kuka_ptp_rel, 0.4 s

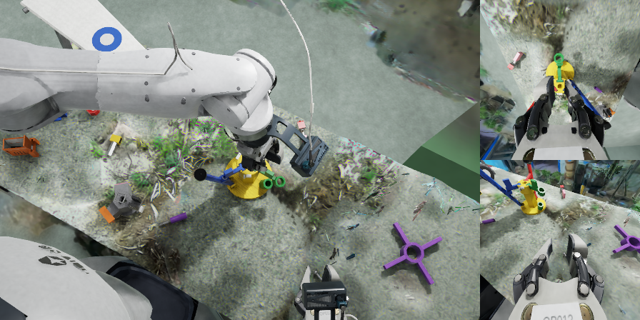R joints -92 15 28 -124 -22 9 -37, 326 -297 91, 81 48 -34, 51 -86 0, 27. L joints 2 -96 8 -54 2 -36 -62, 454 -118 143, -3 -26 -96, -100 6 1, 17. Camera 176 -213 956, 30 17 -94, 48 -88 0

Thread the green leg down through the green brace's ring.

R: GRIP(28.3)
L: PTP_REL {A1 -0.11, A2 -0.02, A3 -0.17, A4 -0.14, A5 -0.10, A6 0.05, A7 -0.18}
L: GRIP(16.0)
